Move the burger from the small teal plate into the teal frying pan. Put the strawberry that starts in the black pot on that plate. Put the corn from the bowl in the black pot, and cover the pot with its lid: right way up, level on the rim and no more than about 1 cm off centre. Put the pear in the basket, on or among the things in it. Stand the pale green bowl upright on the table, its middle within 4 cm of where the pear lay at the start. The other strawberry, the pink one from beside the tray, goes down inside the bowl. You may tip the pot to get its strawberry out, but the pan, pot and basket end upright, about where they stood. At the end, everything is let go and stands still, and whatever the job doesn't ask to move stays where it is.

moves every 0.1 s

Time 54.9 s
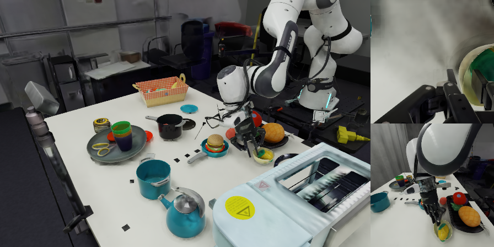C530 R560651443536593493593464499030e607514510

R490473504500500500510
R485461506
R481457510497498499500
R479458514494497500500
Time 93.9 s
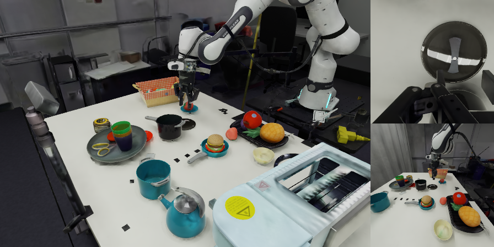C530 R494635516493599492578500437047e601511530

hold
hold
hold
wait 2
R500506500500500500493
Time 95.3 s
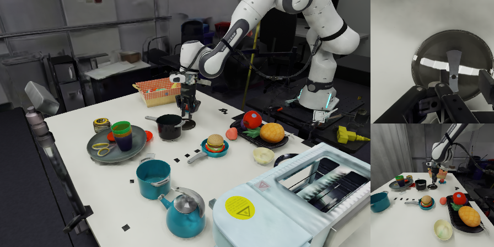C530 R495649515494599492577500437039e596518529

R489522497
R489517497
R489512498
R490509499
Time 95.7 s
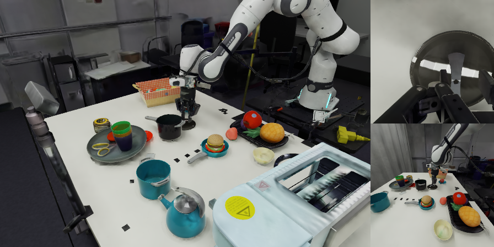C530 R495653515494599492577500437039e595520528

R491506499
R491506499
R492506499
R493506499
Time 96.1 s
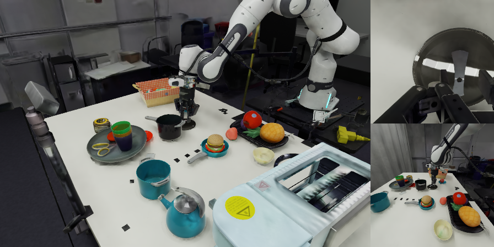C530 R494653515493599492578500437039e594521528

R495505499
R497503499
hold
hold
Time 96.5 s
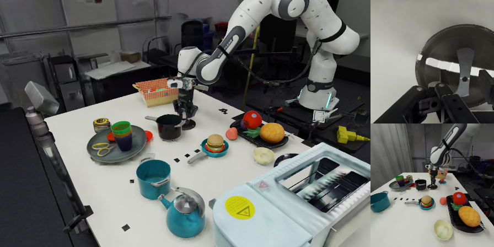C530 R492655514493599492578500437039e593523528

R502498500
R503498501
R503498501
R503498501
R503498501
R503498501
R503498501
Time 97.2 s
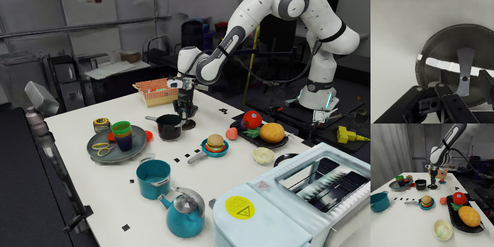C530 R492655514493599492578500437039e593523528

R503498501
R502498501
R502498500
R502498500
R502498500
R502498500
R502499501
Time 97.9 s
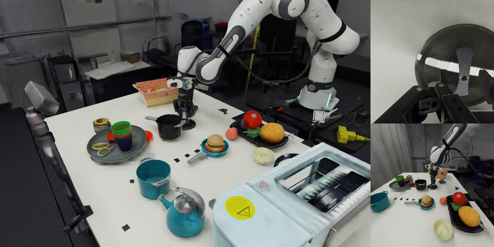C530 R492654514493599492578500437039e593523528

R502500501
R502501501
hold
hold
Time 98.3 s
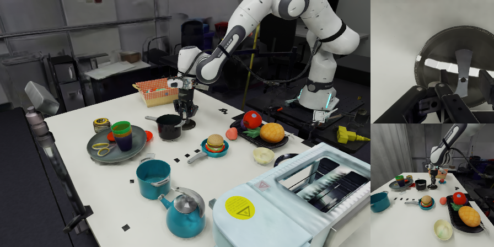C530 R493654514494599492578500437039e593523528

hold
hold
hold
R499500500500500500460
R499500500500500500460
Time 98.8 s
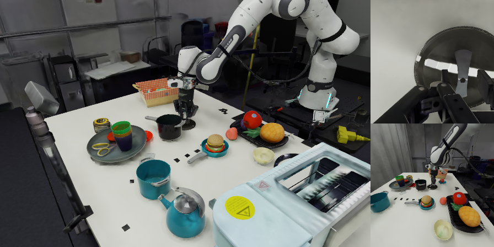C530 R493654514494599492578500437031e593522528

R499500500500500500464
R499500499500500500474
R499500499500500500484
R499500499500500500488
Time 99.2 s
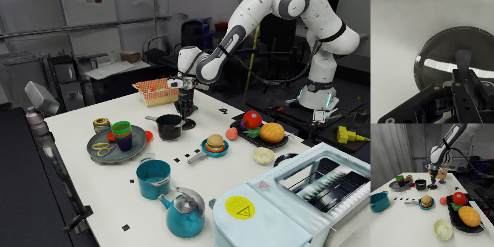C530 R493654514494599492578500437012e593522528

R499500499500500500488
R499500499500500500488
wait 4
R501494502
R503487505
R506471510
R511457514
R512440512
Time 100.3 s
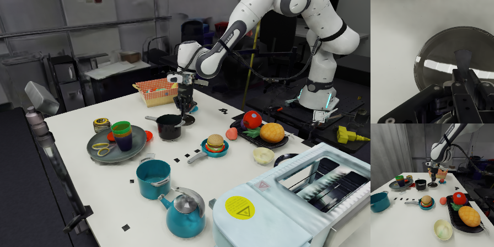C530 R492647516493599491577500437011e596518529

R513427509
R509430500
R505438494
R497457484501501499490
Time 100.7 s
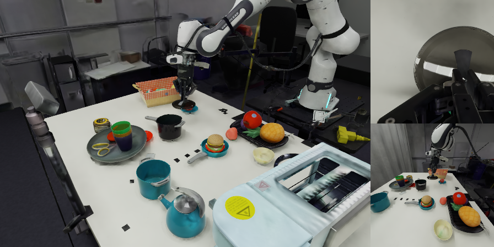C530 R492626515493599489578498437011e602509530

R489473478502504498490
R475489465501508498490
R462500455501510498490
R453508450500511498490
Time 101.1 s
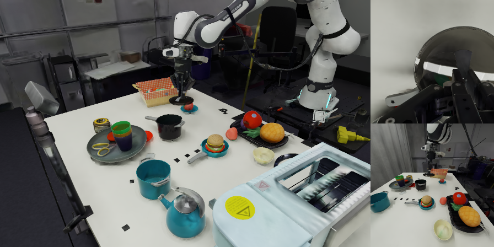C530 R488618504494599486574495433011e602510528

R448514448500511498490
R453522458500509498490
R460526468500508498490
R471531484500506499490
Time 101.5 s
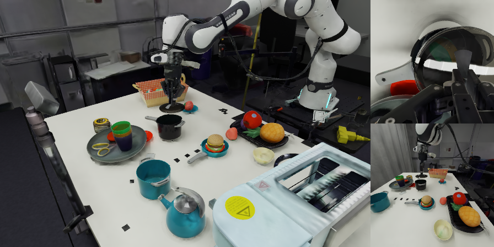C530 R479621491495599486570494429011e595522523

R480532495500505499490
R488529500500504500490
R491524502500504500490
R492520503500504501490
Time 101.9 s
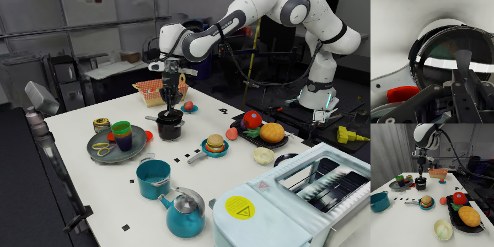C530 R478628490497599487569493428011e592528522

R492519503499504501490
R491515502499504502490
R491513502500503502490
R490510503500503502490
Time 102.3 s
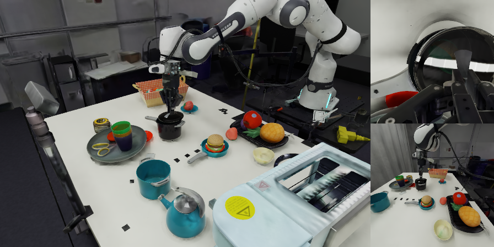C530 R478630490497599487569492428011e592529522

R491509502500503502490
R490508502500503502490
R490508502500503502490
R491508502500503502490
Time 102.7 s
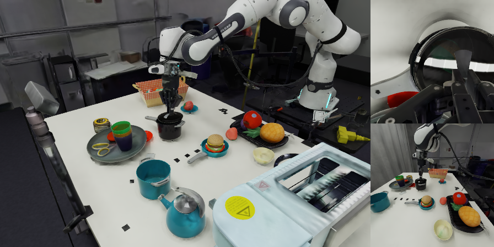C530 R477631490496599487568493427011e592529522

R493506502
R496503501
R498500500
hold
